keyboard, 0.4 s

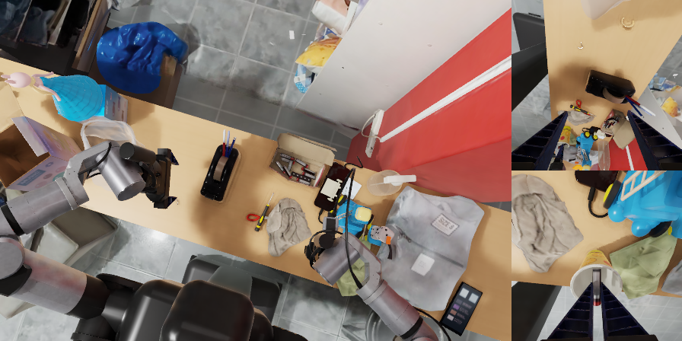R 186 1230 -124, 0 100 0, 99 0 -12, 12. L -245 1095 89, 18 98 -1, 4 0 100, 92. Camera 1338, -2 99 11, 100 2 0

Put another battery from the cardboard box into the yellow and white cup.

R> d1 f29 x12
